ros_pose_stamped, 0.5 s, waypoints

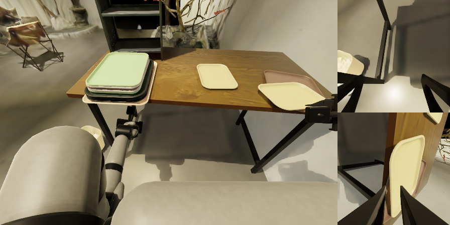R 395 -417 60, 78 7 -62, 62 8 78, 21. L 584 279 -254, 73 14 -67, 1 -98 -19, 89. Base. Camera 63 59 375, 70 0 -71, 0 -100 1
right_pose: {position: {x: 0.3947, y: -0.4170, z: 0.0600}, orientation: {x: 0.601, y: 0.671, z: 0.318, w: 0.297}}
right_gripper: {position: 0.0213}
left_pose: {position: {x: 0.5841, y: 0.2785, z: -0.2543}, orientation: {x: -0.912, y: 0.035, z: -0.397, w: 0.091}}
left_gripper: {position: 0.0894}
base: {forward: 0.0000, left: 0.0000, turn_left: 0.000}

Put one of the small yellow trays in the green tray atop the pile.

right_pose: {position: {x: 0.4228, y: -0.4087, z: 0.0233}, orientation: {x: 0.607, y: 0.670, z: 0.314, w: 0.290}}
right_gripper: {position: 0.0217}
